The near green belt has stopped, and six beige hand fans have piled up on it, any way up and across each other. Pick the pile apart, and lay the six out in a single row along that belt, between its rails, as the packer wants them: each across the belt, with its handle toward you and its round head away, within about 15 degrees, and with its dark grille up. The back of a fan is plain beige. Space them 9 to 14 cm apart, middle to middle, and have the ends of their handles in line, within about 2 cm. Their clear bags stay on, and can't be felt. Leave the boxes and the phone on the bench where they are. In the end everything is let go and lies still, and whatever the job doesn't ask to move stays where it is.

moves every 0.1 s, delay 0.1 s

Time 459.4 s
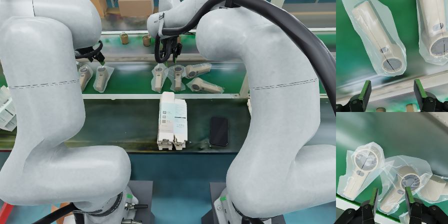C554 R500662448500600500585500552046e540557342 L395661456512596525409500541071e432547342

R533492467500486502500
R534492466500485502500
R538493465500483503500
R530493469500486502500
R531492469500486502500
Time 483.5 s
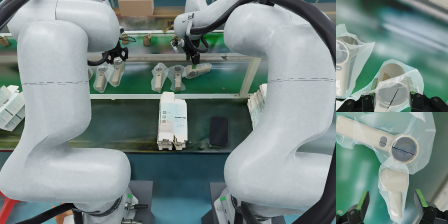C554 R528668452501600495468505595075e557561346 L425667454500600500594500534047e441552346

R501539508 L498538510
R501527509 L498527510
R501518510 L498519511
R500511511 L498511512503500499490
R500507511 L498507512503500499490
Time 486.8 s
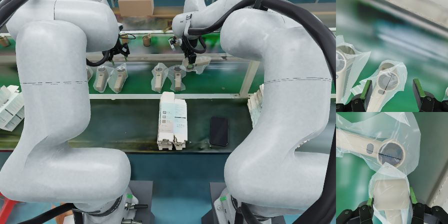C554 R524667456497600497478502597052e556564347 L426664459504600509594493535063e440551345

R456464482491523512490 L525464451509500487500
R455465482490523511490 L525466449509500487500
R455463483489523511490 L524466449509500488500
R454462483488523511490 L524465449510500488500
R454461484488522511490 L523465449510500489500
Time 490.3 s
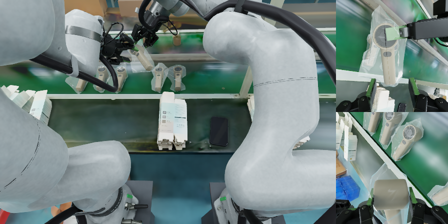C554 R457630439438574473560567544052e544566347 L458620415556566550567428519055e443515286

R502501499 L500501503
R502501499 L500501503
L500501503
L500501503
L500501503
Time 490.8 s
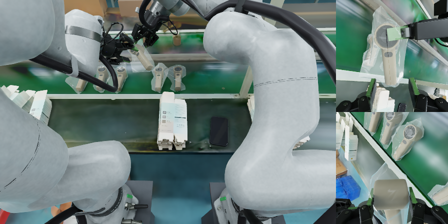C554 R457630439438573472560567544052e544566347 L458620415556566550567428519055e443515286

L500501503
L500501503
L500501503
L500501502
hold
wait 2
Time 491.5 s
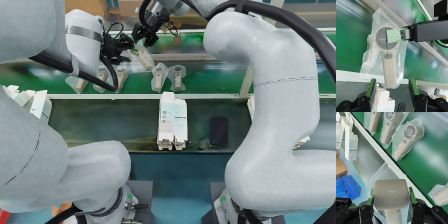C554 R457630439438573472560567543052e544566347 L458621415557566550567428519055e443515288

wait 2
L504505501
L507511502500498500500
L512519506500497500500
L517526509500496500500
L521531515500496501500
L524533520500497502500
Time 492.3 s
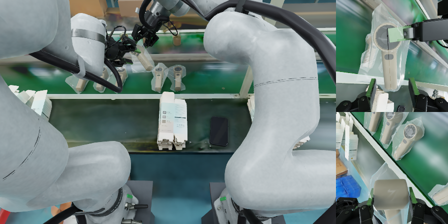C554 R457630439438573472560567543052e544566347 L461625416557564551565427519055e443516291

L521529521500498502500
L517525520500498503500
L511518516500498503500
L507513512500498503500
L504507508500498502500
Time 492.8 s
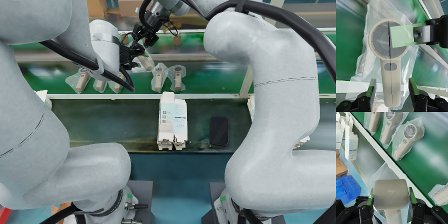C554 R457630439438573472560567543052e544566347 L468633422557564551565427520055e442518301

L502504504500498502500
L501502502500498503460
L501502501500498503460
L501502501500498503460
L502502500500498502460
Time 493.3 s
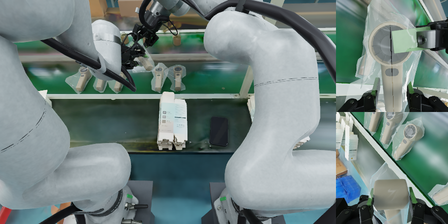C554 R457630439438573472560567544052e545565347 L468635423556565551565427520038e442519303

L501501500500499501468
L501501499499500501473
L500501499499500501473
L500501499499500500473
hold
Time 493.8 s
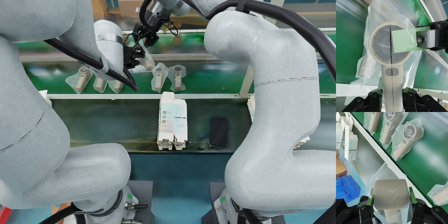C554 R458630439438573472560567544052e545565347 L468635423555565552566428520027e442519303

hold
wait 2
R499499500500500500520
R499499500500500500520
R499499500500500500520
R499499500500500500514
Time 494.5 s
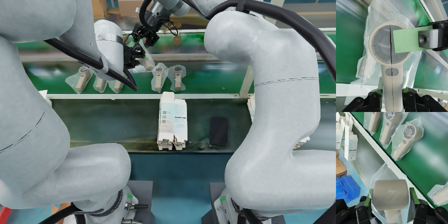C554 R458630439438573472560567544063e545565347 L468635423555566552566428521027e442519303

L499498500
R502503501 L499496501
R502503501 L499496501
R502503501 L499496501
R502503501 L499496501
R502503501 L499496501
R501502501 L499496500
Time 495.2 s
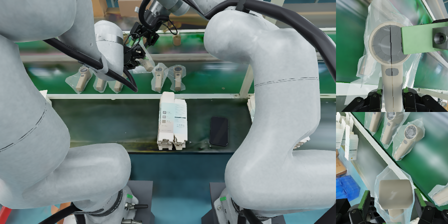C554 R457629439438573473560567544072e545565347 L468636423555566551566428521027e442519304

L499497500
R504496502 L499498499
R507492504 L499498499
R517481507 L499500499
R525471510 L499501499500500501490
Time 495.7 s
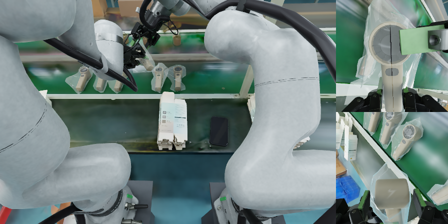C554 R459629440438574473560567544072e545565347 L468635424555566551566428521027e442519303

R523470508 L499501499
R531473505502500497500 L496506501499502505490
R536478501503500494500 L494510503498503509490
R535483497504499493500 L493512505497503510490
R542491490505499490500 L493516508496504512490
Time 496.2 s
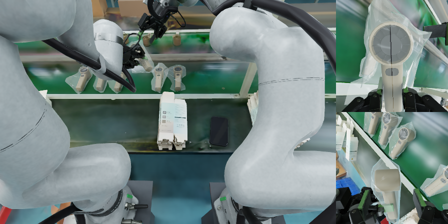C554 R467622444437574475561566544072e548563347 L468636423554568550569430520027e442519303

R547498485507499488500 L494520511495505514490
R550503483509499487500 L495524513495505515490
R553505482511498486500 L494527516494506515490
R554505481512498486500 L494529517494507516490
R549505481511498487500 L493527516494506515490
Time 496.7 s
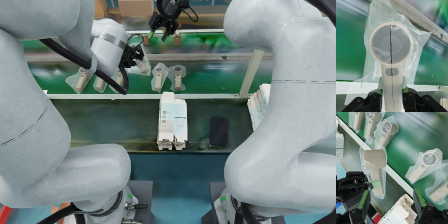C554 R484621443446583482570555546072e554551340 L463640425543580541582446518027e443520307

R541504482510498489500 L491529518494507516490
R534503483509498490500 L490532519492509518490
R522502487507497493500 L488534520491510520490
R512500490505497495500 L488536521490511520490
R505499493504496497500 L489536520489511519490
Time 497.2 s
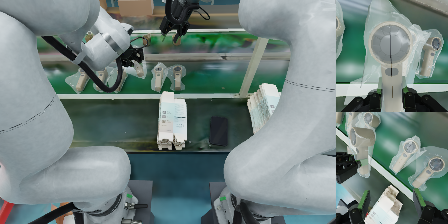C554 R497622439455589489575544549072e557540332 L458648428527592529594468513027e443524314

R502499496504496498500 L491535518489511517490
R502498498504496498500 L493530516490509513490
R502498499504497498500 L494526514491508511490
R501497499503497498500 L495523511492507509490
R500497499 L496521510492506508490
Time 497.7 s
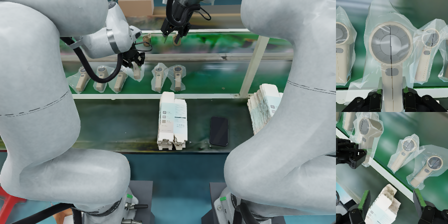C554 R498623438457590491575542551072e557538330 L454656433511598518599488504027e446529323

L497519508493506507490
L498518508493506507490
R498501501 L499515506495504505490
R498501501 L499515505494504505490
R498501501 L499516505494505505490
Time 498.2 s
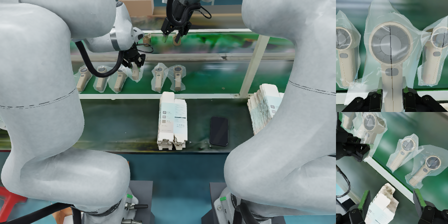C554 R498622437458590491575540553072e557538329 L452660435505599512600495500027e447532328

R498501501 L499515504494504505490
R498501501 L501513504496503504490
R498501501 L502512503496502502490
R498501501 L502510501497502502490
R499501501 L502509500497502501490
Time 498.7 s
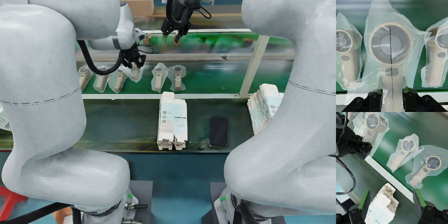C554 R498622437458590491575540553072e556538329 L452661436501600509600499497027e448534330

L502509500497502501490
L502508501498502501490
L502506501
L501504501
hold
